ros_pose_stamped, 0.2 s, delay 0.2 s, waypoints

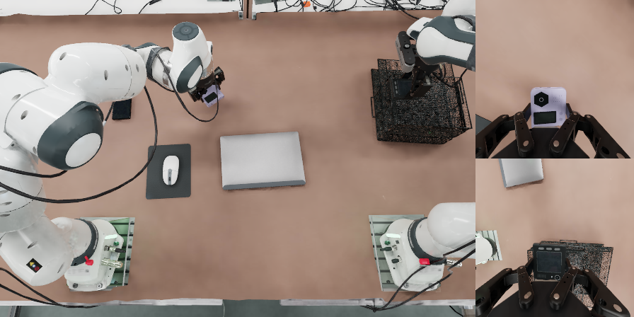R 456 -500 229, -12 -2 -99, 99 -8 -12, 73. L 536 146 81, 8 -8 -99, 60 -79 11, 77. Camera -48 35 1022, 32 1 -95, -1 -100 -1
right_pose: {position: {x: 0.4556, y: -0.5004, z: 0.2291}, orientation: {x: -0.732, y: -0.678, z: 0.050, w: 0.035}}
right_gripper: {position: 0.0727}
left_pose: {position: {x: 0.5358, y: 0.1460, z: 0.0813}, orientation: {x: 0.947, y: 0.316, z: 0.025, w: 0.052}}
left_gripper: {position: 0.0766}

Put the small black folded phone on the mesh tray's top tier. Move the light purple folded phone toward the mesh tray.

right_pose: {position: {x: 0.4552, y: -0.5604, z: 0.2391}, orientation: {x: -0.709, y: -0.704, z: 0.036, w: 0.037}}
right_gripper: {position: 0.0319}
left_pose: {position: {x: 0.5254, y: 0.0861, z: 0.0813}, orientation: {x: 0.957, y: 0.286, z: 0.015, w: 0.051}}
left_gripper: {position: 0.0361}
